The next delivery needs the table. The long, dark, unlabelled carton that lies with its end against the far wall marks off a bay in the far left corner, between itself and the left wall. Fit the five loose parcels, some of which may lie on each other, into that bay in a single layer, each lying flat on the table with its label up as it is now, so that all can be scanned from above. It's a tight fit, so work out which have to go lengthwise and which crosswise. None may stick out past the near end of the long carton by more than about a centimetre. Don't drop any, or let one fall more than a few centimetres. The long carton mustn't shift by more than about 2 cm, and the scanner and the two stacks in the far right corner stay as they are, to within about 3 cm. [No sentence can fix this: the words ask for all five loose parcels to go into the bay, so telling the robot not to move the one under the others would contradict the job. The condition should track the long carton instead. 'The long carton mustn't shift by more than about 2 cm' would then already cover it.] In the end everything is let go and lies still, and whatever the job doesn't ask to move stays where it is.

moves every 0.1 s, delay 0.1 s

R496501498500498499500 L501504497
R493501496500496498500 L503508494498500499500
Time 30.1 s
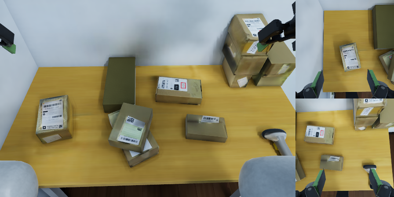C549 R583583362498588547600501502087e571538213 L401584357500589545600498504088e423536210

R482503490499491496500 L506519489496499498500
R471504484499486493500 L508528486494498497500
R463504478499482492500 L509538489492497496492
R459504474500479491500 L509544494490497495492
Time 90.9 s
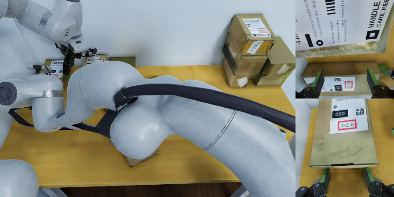C549 R389675403489574566599512502070e500593316 L409664426474597498503499400087e413534328

R499498504
R500498504
R500498504
R500498504
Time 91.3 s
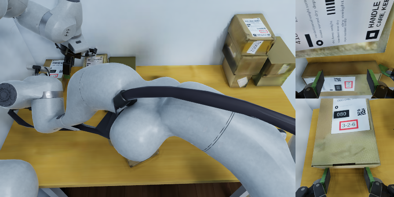C549 R388675403489574567599512502070e500594315 L409664426474597498503499400087e413535329

R500497502 L500503502
R501497500 L499505504
R502493493 L498513506
R503490487 L497521507
R512482477498501500500 L496527507
R522476468495502499500 L496530507
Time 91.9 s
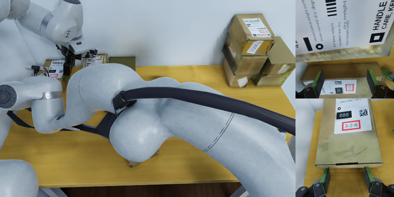C549 R387674402487572568599514503070e500592315 L409667426474597498502498400087e413536330

R525477471495502498500 L496523508
R536475469494502497500 L497517508
R544476467494503496500 L497510507503499500500
R551477463492503496500 L497506506504499500500
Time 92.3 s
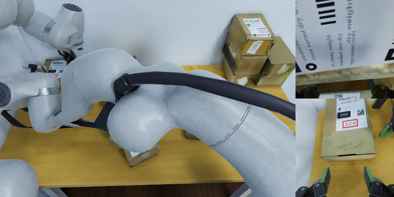C549 R389667396488574566599515501070e501578314 L408674427474597496501496400087e412541334

R556477460492503496494 L496504505504499500500
R559477458491503497494 L494502504503499500500
R560477455491503497494 L493502503503499500500
R552483460492502498500 L494501503503499500500
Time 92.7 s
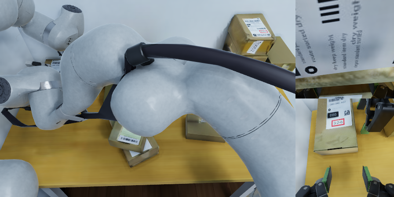C549 R399661390491577563599514498064e505562313 L407675427474597496501497400087e412541334

R552484458491502498500 L489501503503499500500
R552484456491502498500 L485501503
R555483453490503498500 L480501503
R548486458491502498500 L483501503
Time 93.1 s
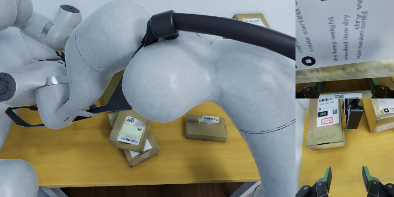C549 R408657384492579561599513496064e511549311 L404675427474597497503497400087e411541334

R549483456490503498500 L481501502
R551482454490503498500 L478502501
R554481451490503498500 L474502501
R548485457491502498500 L477502501
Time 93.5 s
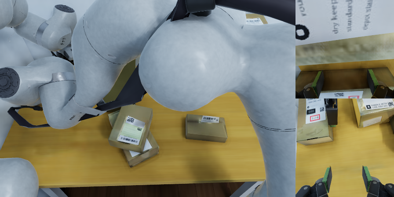C549 R416652377494582557599512493064e517540308 L399675428474597497503497400087e409541334

R551483456491502498494 L479502501
R553483455491503497494 L481502501
R554483454491503497494 L483502501
R549485458492502497500 L486502501
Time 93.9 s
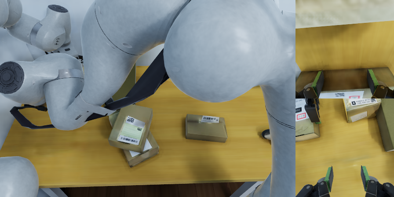C549 R424647369495585552599512489058e524532305 L394675427474597497503497400087e407541334

R547485461493501497500 L488502501
R545487464493500497500 L490502501
R542490466493500496500 L491502501
R539492468494499496500 L492502501
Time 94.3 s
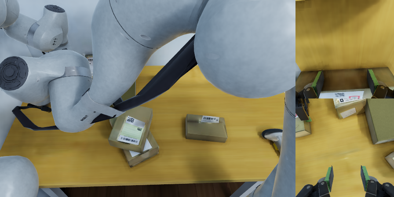C549 R431643364497587549598512486058e529526301 L392675427474597497503497400087e406541334

R536493471494499497500 L492502501
R533495473495499497500 L492502501
R529496476495499497500 L493502501
R528497476495499497500 L493502501
